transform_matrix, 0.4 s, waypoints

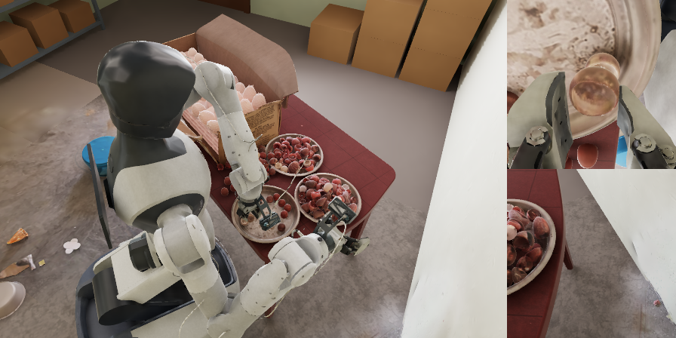R 458 -344 288, 93 25 -27, 26 -97 -3, 126. L 252 -75 77, 2 3 -100, -97 -25 -3, 29. Camera 3 -717 1123, 25 61 -75, 93 -38 0
right matrix: 0.270 0.258 0.928 0.458 0.046 -0.966 0.255 -0.344 0.962 -0.026 -0.273 0.288; gripper: 0.126
left matrix: 0.250 -0.968 0.023 0.252 -0.968 -0.250 0.033 -0.075 -0.026 -0.030 -0.999 0.077; gripper: 0.029

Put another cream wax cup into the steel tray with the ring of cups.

left matrix: 0.302 -0.953 -0.001 0.247 -0.953 -0.302 -0.001 -0.089 0.001 0.002 -1.000 0.040; gripper: 0.044
